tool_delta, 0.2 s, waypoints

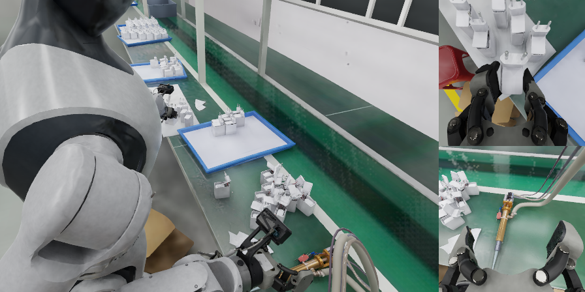R 162 577 397, 82 29 48, 51 -2 -86, 121. L -224 673 1226, 22 64 74, 96 0 -28, 33. Camera 768, 0 57 82, 100 0 0

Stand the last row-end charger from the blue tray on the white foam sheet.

L497484536505499496482
